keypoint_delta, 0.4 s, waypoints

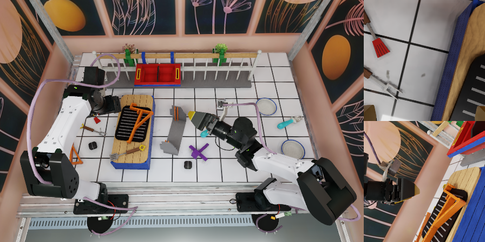R 47 732 428, -82 2 58, 34 83 45, 93. L -299 782 487, -8 92 39, 97 -1 23, 65. Camera 945, 0 88 48, 100 0 0

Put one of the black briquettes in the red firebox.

R500500500498496498502504502 L425576409497512477496510449
